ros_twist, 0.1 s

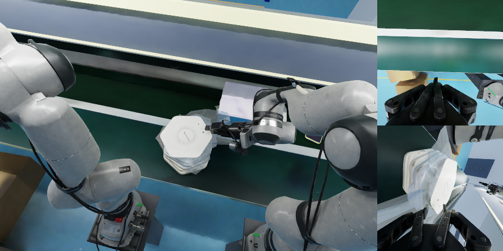R 383 21 143, 12 87 -49, -21 50 84, 45. L 277 832 305, -17 -1 -99, 3 -100 1, 0. Camera -116 1 1003, 50 12 -86, 23 -97 0

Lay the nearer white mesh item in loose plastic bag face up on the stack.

right_twist: {linear: {x: 0.000, y: -0.083, z: 0.014}, angular: {x: 0.00, y: 0.00, z: -0.05}}
right_gripper: {position: 0.046}
left_twist: {linear: {x: 0.000, y: 0.000, z: 0.000}, angular: {x: 0.00, y: 0.00, z: 0.00}}
left_gripper: {position: 0.000}
